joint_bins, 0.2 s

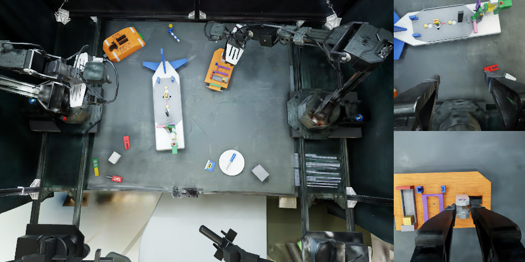R joints -38 9 27 13 34 -30, 230 -118 66, 10 34 -93, 96 -28 0, 18. L joints -5 -49 40 2 70 -5, -3 267 256, -1 -48 -88, -100 0 1, 60. Camera -248 -16 963, 18 0 -98, 3 -100 0

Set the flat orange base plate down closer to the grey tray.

155 121 132 123 129 138 0 128 128 128 128 128 128 240
